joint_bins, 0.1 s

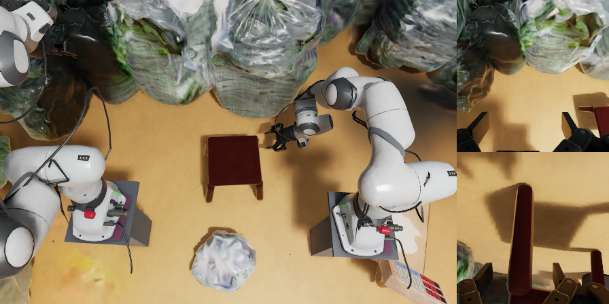R joints 10 84 8 -91 96 140 -4, 437 -182 194, 0 75 -66, -98 -12 -13, 75. L joints 5 -64 6 -161 1 125 8, 345 531 903, 48 -1 -88, 0 -100 1, 88. Camera -290 -3 1648, 41 1 -91, 5 -100 1

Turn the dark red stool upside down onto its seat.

128 128 128 128 127 127 129 218 128 128 128 128 128 128 128 254
